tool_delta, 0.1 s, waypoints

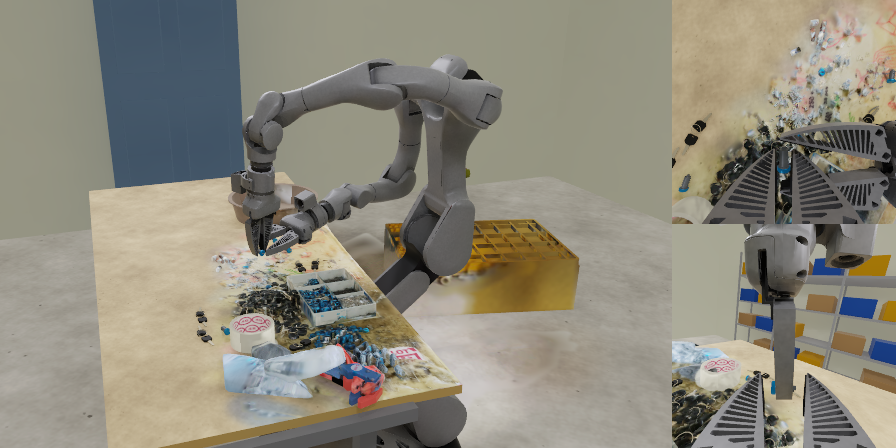R -202 666 1646, -64 12 -76, -77 -15 63, 54. L -209 669 1639, -8 99 14, 64 -6 77, 19. Camera 808, 0 34 94, 100 0 0

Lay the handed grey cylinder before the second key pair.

R500500500500500500502 L497489504500501500487
